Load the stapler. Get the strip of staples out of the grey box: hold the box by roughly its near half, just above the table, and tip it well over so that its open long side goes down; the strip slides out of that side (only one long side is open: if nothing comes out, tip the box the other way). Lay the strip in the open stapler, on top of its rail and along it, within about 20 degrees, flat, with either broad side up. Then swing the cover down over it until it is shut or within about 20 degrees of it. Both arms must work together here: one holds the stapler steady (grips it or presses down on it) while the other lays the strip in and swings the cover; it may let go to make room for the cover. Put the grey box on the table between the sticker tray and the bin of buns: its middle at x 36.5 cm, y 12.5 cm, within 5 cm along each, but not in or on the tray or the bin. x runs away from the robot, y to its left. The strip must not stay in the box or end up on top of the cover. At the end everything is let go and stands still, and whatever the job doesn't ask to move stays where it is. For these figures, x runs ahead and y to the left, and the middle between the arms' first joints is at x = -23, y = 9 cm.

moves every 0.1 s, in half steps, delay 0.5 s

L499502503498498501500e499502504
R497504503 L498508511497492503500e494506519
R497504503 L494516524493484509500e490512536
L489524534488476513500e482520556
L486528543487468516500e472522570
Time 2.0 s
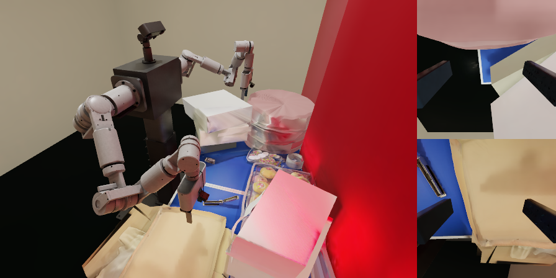C534 R486669382501600500466501406094e435631369 L558635579498600502465501406094e542600623

L482528551485460518500e464522583
L481526558484454521500e453518594
L482520566484448521500e443510602
L484508572485442518500e433500607
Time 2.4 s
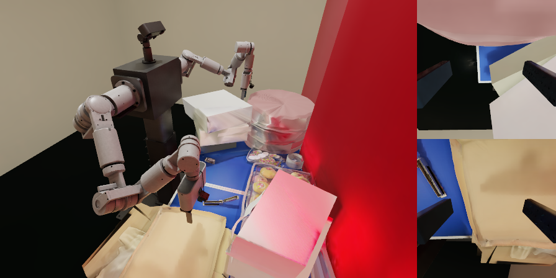C534 R486669382501600500466501406094e435631369 L557638582493600498473496404094e540602628

L486494573487440516500e425486608
L491478576488438513500e419468604
L497460573488438509500e414450597
L503444567491440505500e416430586
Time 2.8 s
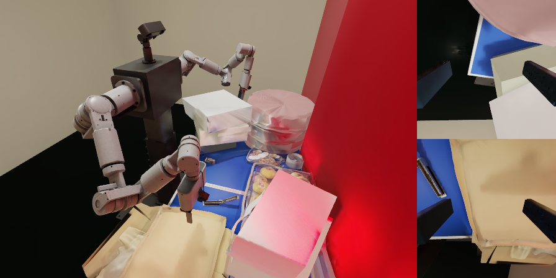C534 R486669382501600500466501406094e435631369 L553644594481596480511481402094e530605649

L508428557494442502500e422412571
L512412538497448499500e430396553
L514402516499454496500e442382534
L515396488498462494500e454376513
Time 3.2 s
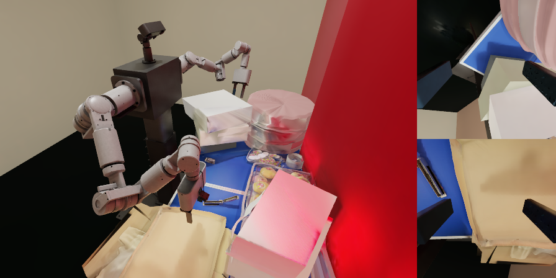C534 R486669382501600500466501406094e435631369 L551641607484592463551476417094e517601667

L513396459501470496500e471370491
L508404429501478497500e486370473
L500416400499486498500e499378456
L487432377498494501500e511390443
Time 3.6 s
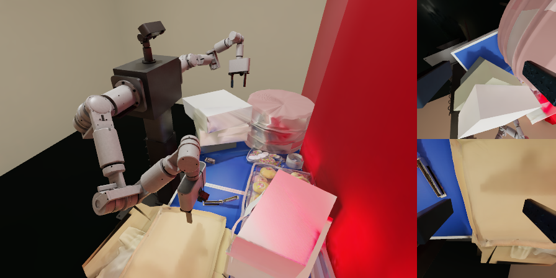C534 R486669382501600500466501406094e435631369 L553625616500589455581474447094e502583680

L473448361499498504500e523400430
L459468351499502509500e531414421
L445488350500508511500e536430417
L435500358498510513500e538444416
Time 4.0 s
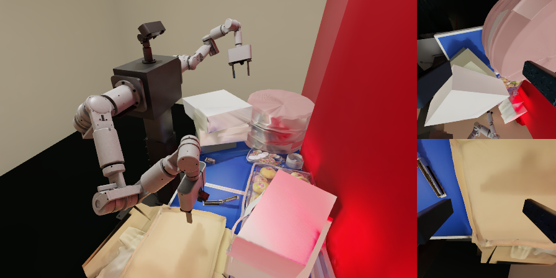C534 R486669382501600500466501406094e435631369 L556605605511589455590471466094e496557678

L427510369498510518500e537458421
L424514385500510517500e535470426
L427516405499508515500e529478434
L437516425500508513500e524486449
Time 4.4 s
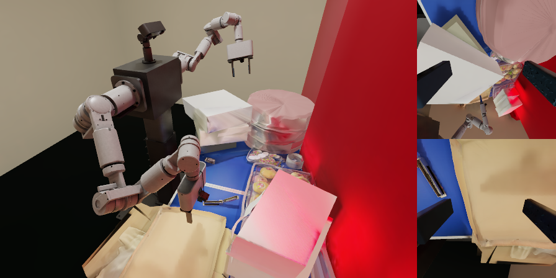C534 R486669382501600500466501406094e435631369 L548594571507588453592476468094e502537662

L449512448502506510500e517490460
L468506471500504506500e509494478
L488502490e504498492
L495500498
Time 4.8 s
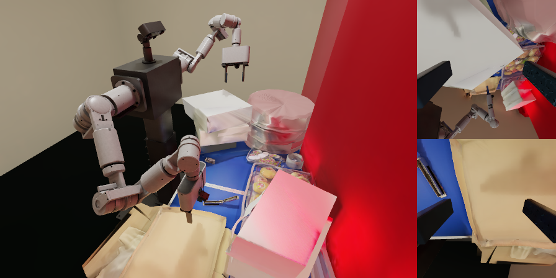C534 R486669382501600500466501406094e435631369 L533597547493587451592487464094e509530648

hold
hold
hold
R512504517501492496492 L498500501502502499460
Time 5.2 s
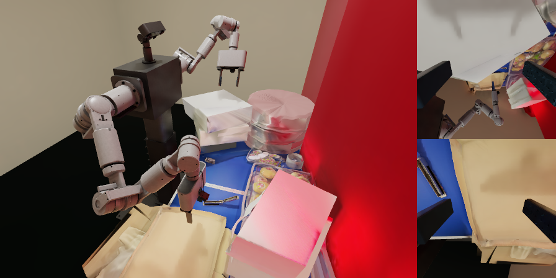C534 R486669382501600500466501406094e435631369 L527599540487587452592492462094e512528642

R522510532499486492492 L500500500500502500460
R542518562498474484479 L499500498500500500460
R556524584496464476482e502506510 L500500500500500500460e515518505
R558530590494466479476e504504511 L500500500500500500460e518524508
R557534581496470482482 L501502502500500500460
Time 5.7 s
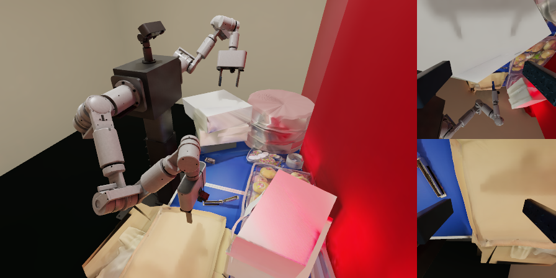C534 R486669382501600500467501406092e435631369 L527599540487587452592492461089e512528641

R552542573498482488486 L500498500500500500469
R547550564498492494492 L500498500500500500482
R532540546499496498494 L500500500500500500495
R519524529 Le517522505
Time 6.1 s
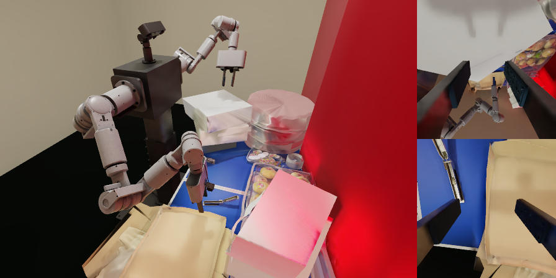C534 R495674396514599500487501401068e436634373 L526598539487586451592492461037e513529641

R509510512 Le515520505
R501502504e503494497
R500500500e502492493
hold
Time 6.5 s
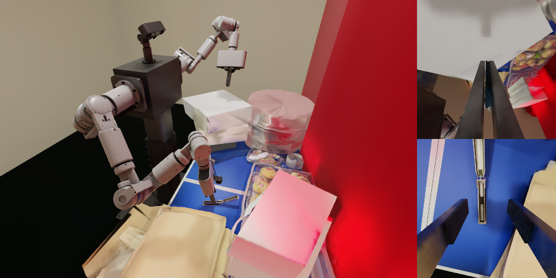C534 R506682410522598500499500400051e439637380 L526598539487587452592492461000e514531642

hold
hold
hold
hold
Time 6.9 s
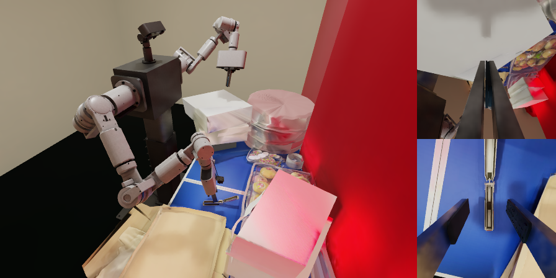C534 R507685413522598500499500400049e440638382 L526599539487587452592492461000e515533642

hold
R500510500500500500493
R499518498500500500493
R497530497500500500486
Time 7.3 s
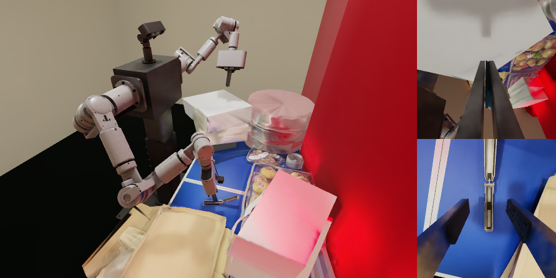C534 R507685413522598500499500400049e440638382 L526598539487587452592492461000e516533642

R496542495498500501489
R497540497499500503494
R499532498
R500522500
R500514500e494498489
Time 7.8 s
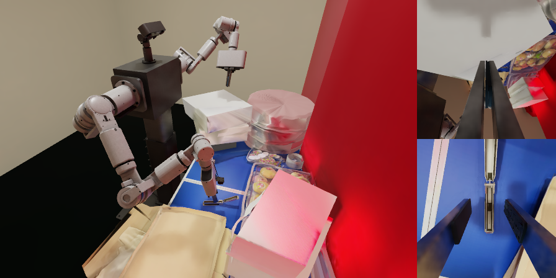C534 R508687413522598500499500400040e439639382 L526598539487587452592492461000e516533642

R500506500e496494489
hold
hold
hold
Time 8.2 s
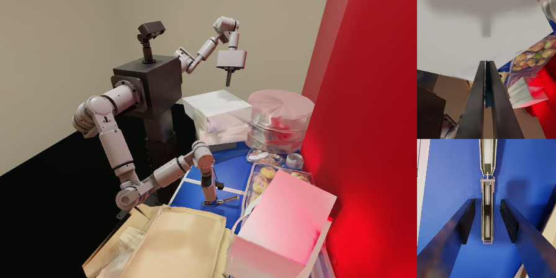C534 R507694412521598499499499400032e436641382 L526598539487587452592492461000e516533642

R500502500501500497495
R500502500501500497495
R500502500500500500493
R500500500500500500493
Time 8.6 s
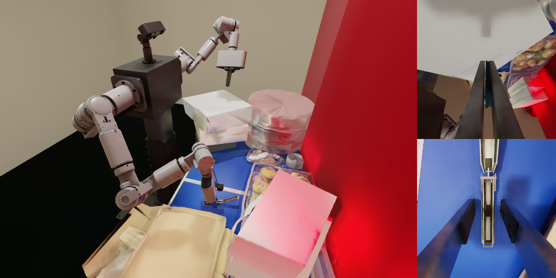C534 R507696412520598499500499400032e436641381 L526598539487587452592492461000e516533642

R500500500501500497493
R500500500499500498493
R501492502500500500493
R501482504500500500493
R505474519500504500495
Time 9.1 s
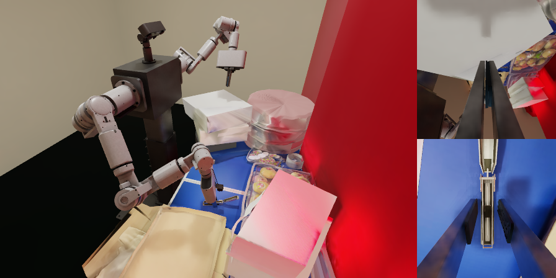C534 R507696412521598499499500400023e435641381 L526598539487587452592492461000e516533642

R509468535500508500495
R516476562500512500507
R522486584500516500500e546498562
R523494594502518499500e545498571
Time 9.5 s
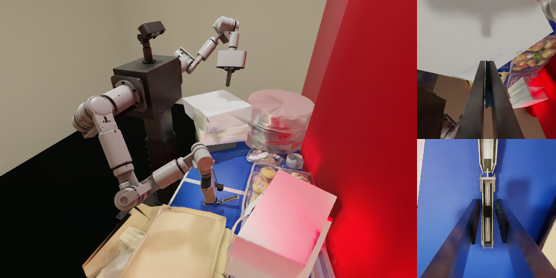C534 R507695412522598499499499400019e437640382 L526598539487587452592492461000e516533642

R523496592501518497500
R520502591499518498500
R521508592500520500500
R520514578500516500500
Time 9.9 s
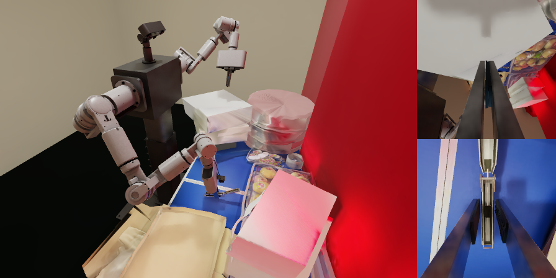C534 R510690422521598498491500400019e443640389 L526598539487587452592492461000e516533642

R517518564499512498500
R509520537499506498500
R502522518
R500518506
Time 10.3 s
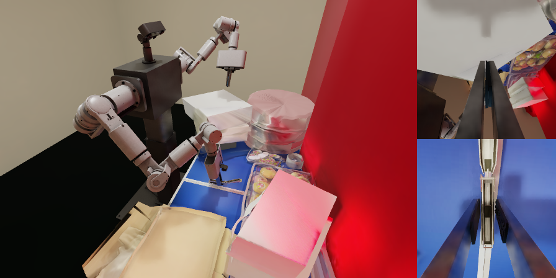C534 R515691443520598495474500403019e451640406 L526598539487587452592492461000e516533642

R501510504
R503504501
hold
hold
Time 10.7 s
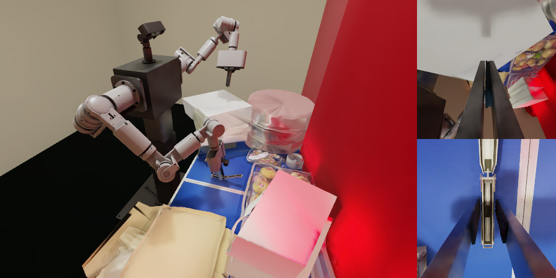C534 R517694452521598493469500405019e453639416 L526598539487587452592492461000e516533642

hold
R500500500502500499515
R499500498500500500515
R498502501500500500508
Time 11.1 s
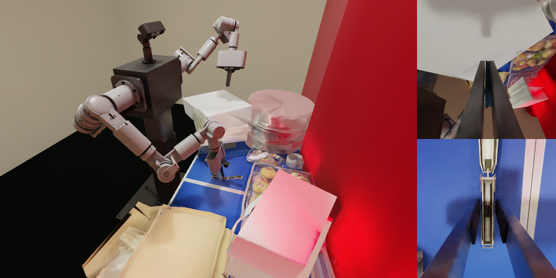C534 R517696452521598493469500405019e453640416 L526598539487587452592492461000e516533642

R501500502
hold
hold
hold
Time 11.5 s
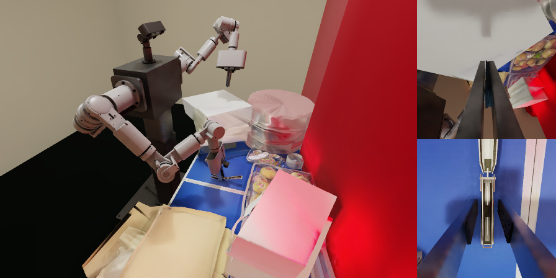C534 R517696452521598493469500405030e453640416 L526598539487587452592492461000e516533642

hold
R498488501501494502500
R498474501499488504500
R495454504498468507500
R491440510500450511500
R491452516503436514505
R491468522503426514505
R487476528507416512508
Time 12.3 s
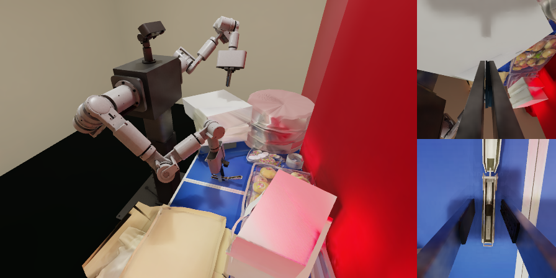C534 R517694452520598494474500404034e454638415 L526598539487587452592492461000e516533642

R484476531511406513505
R486478533514406510507
R486480533517406506505
R484484533520410503508
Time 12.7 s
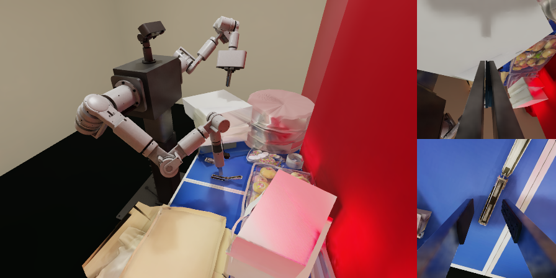C534 R515685456513599502514500401037e459632413 L526598539487587452592492461000e516533642

R485486535522416501506
R480490544526408497500
R477492549532402495500
R473500555538404493500
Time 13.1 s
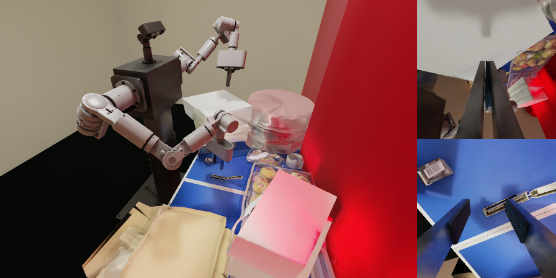C534 R511680462498599514575510435047e464624411 L526598539487587452592492461000e516533642

R471504560541404489500
R473508559541414485500
R472508557541420485500
R479508542530444489500
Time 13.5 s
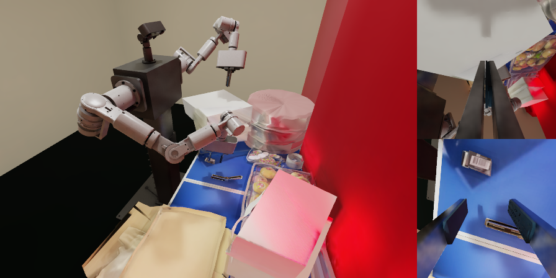C534 R507678470485595526599515503054e466619412 L526598539487587452592492461000e516533642

R487504528519468493500
R494502513509486497500
R499500504
hold
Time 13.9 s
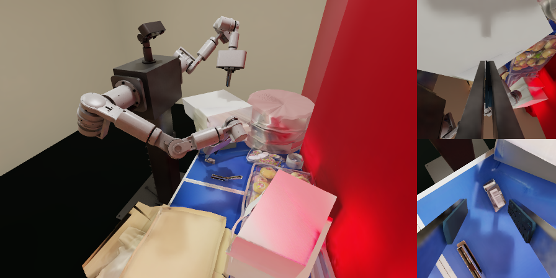C534 R501680483469587538566491575054e468618418 L526598539487587452592492461000e516533642

hold
hold
R498510505
R496522512
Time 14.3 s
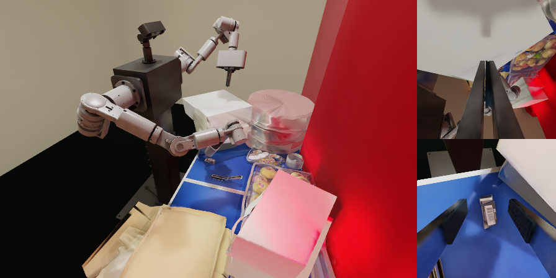C534 R499680487466585541555482582054e468618421 L526598539487587452592492461000e516533642

R493540522498498501495
R491554527498498501495
R494552519500500500493
R498546507500500500493
R499530503500500500494
R498518501
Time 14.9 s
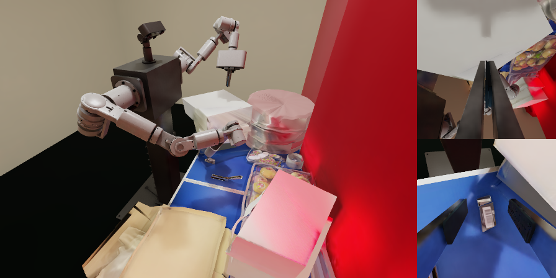C534 R498685489466585541555482582052e467619423 L526598539487587452592492461000e516533642

R500508500
hold
hold
hold
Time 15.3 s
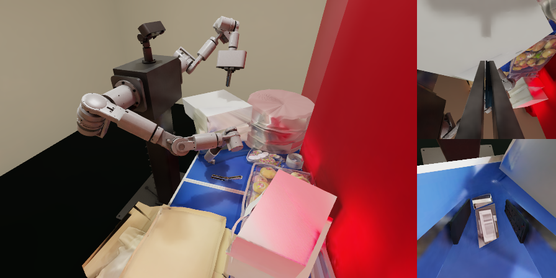C534 R498693492466585541555483582044e466621426 L526598539487587452592492461000e516533642

R499504496
R498508494
R499506496500498500495
R501504497500498500495
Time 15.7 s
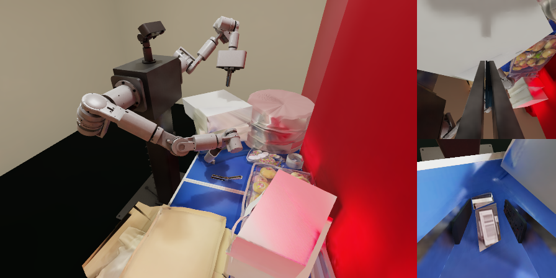C534 R498694492466584541555482582043e466622427 L526598539487587452592492461000e516533642

R501504497500500500492
R497508497498500501492
R500498500500500500492
R493502498499500503492
R499498496500500500492
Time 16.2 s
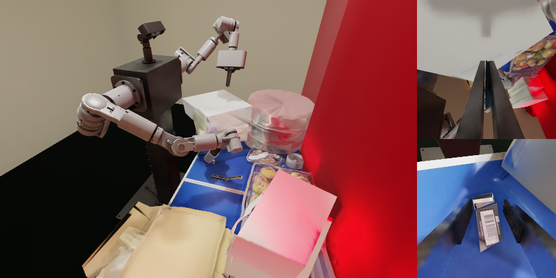C534 R498695492465584541554482582039e466622426 L526598539487587452592492461000e516533642

R500498500500500500492
R500500500500500500492e501496508
R500500500500500500495
R499500498500500500506
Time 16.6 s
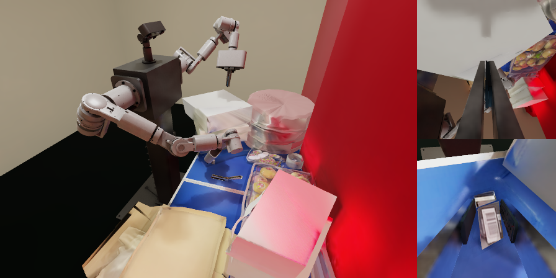C534 R498695491465584541555482582030e466622426 L526598539487587452592492461000e516533642

hold
Re503496501
R500488500
R500476500
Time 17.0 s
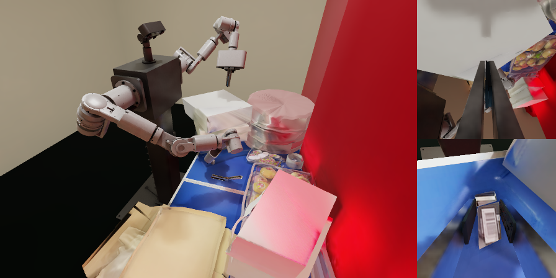C534 R498695491466584541555482582029e466622426 L526598539487587452592492461000e516533642

R508454482
R515436465
R521444446491518499500
R524458436484538502500
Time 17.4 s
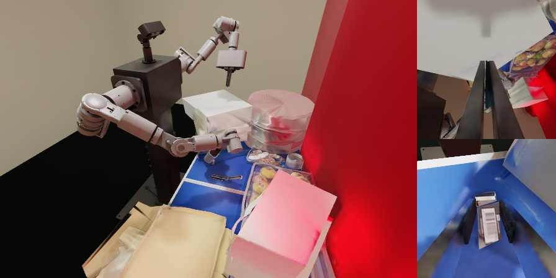C534 R498694491465584541555482582029e466621425 L526598539487587452592492461000e516533642

R524480432479558501500
R524496432475574501500
R523504430479584501500
R524506432484588502500
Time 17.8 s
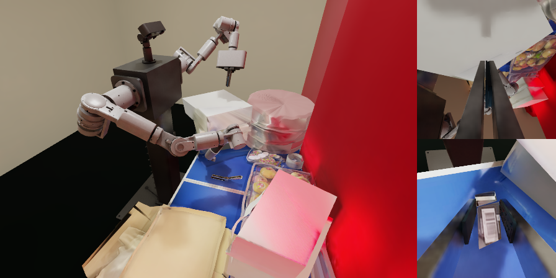C534 R501683484468586541560485579029e466620419 L526598539487587452592492461000e516533642

R523508430489588500500
R524506432493590498500
R522506430501590497500
R522504432507588495500
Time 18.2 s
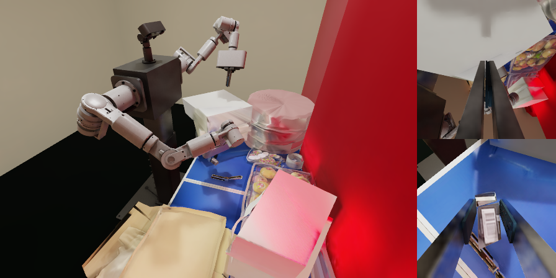C534 R505680472484591539589496546029e462624406 L526598539487587452592492461000e516533642

R522506432514590497500
R523506434519588495500
R518512438529572502500
R514516446536558506500
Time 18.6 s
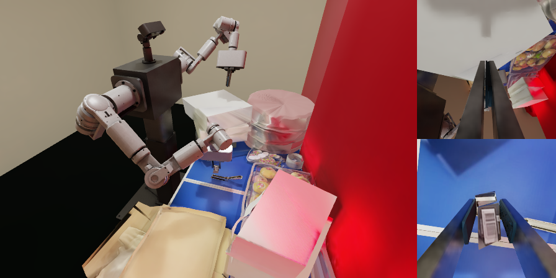C534 R510681458510593534598497478029e452632393 L526598539487587452592492461000e516533642

R510522458543538514500
R507528468548520521500
R508528474551510524500
R506526481552502526500
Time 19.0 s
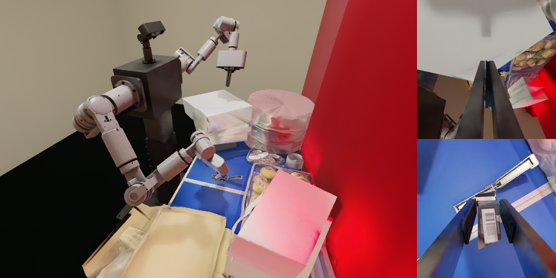C534 R517682442536588531559505419029e438642386 L526598539487587452592492461000e516533642

R503518486538500518500
R504506494525500510500
R501502497513500506500
hold
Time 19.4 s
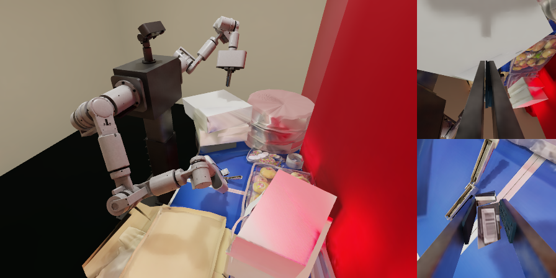C534 R519686435534580550540535416029e430646383 L526598539487587452592492461000e516533642

hold
hold
hold
hold
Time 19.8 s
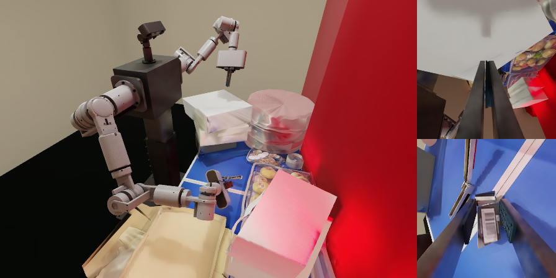C534 R519691432525569568534559427029e433645384 L526598539487587452592492461000e516533642

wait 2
R501492502
R501484502
R504468505494500496500
R507456508489500493500
R526452525467500484500
R542452540448502474500
R549462563446506475500
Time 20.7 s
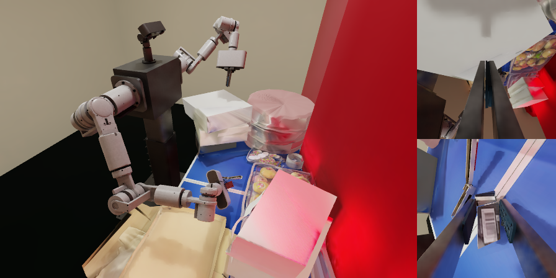C534 R520689432525568569534560428029e434645384 L526598539487587452592492461000e516533642

R549476576451512484500
R551488594459518487500
R551500605464524490500
R550504607467524491500
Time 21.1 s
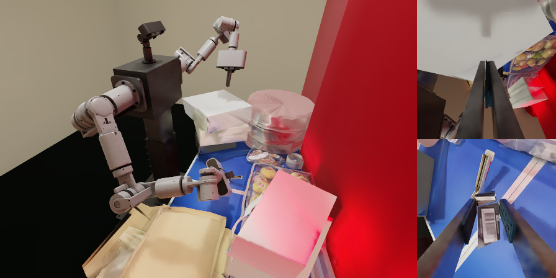C534 R524679437533579551538538416029e438642386 L526598539487587452592492461000e516533642

R551504605469524490500
R550514584475518490500
R549524565482512492500
R549538535490508497500e520466555
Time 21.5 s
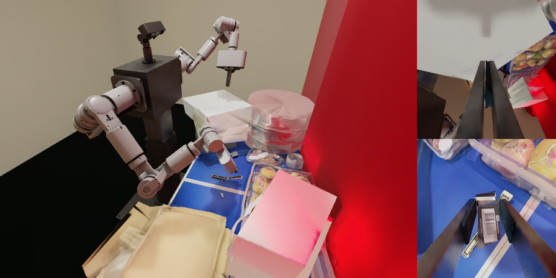C534 R534677453545586523529510405029e449639401 L526598539487587452592492461000e516533642

R547544523e518468532
R548544510
R546544509
R538532505
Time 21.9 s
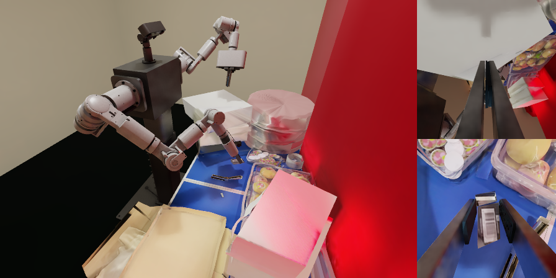C534 R544680471552586497513489401029e458634427 L526598539487587452592492461000e516533642

R529520504
R525512504
R523512504
R516508503
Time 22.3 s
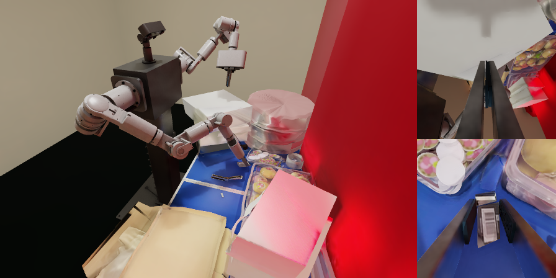C534 R554690475552585493510486402029e461628436 L526598539487587452592492461000e516533642

R509506501
R504502501
hold
hold
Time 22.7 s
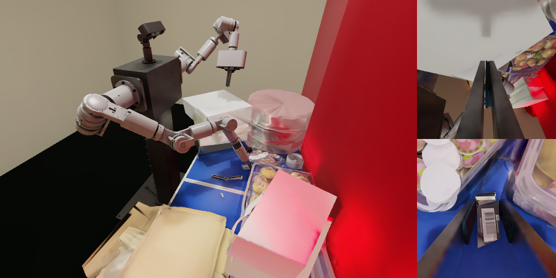C534 R561694476552585493510486402029e463623441 L526598539487587452592492461000e516533642

hold
hold
R500500500499500498514
R500500500499500498508
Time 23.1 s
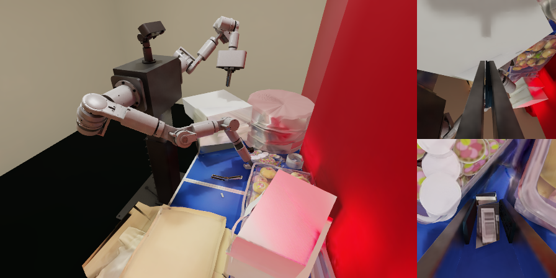C534 R563695476553585494511486402028e465619442 L526598539487587452592492461000e516533642

hold
hold
hold
hold
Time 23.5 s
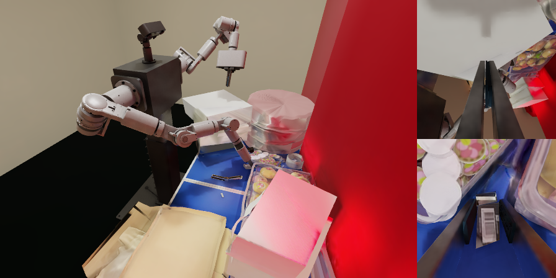C534 R562695476553585494511486402035e465619442 L526598539487587452592492461000e516533642

hold
hold
hold
R494490500
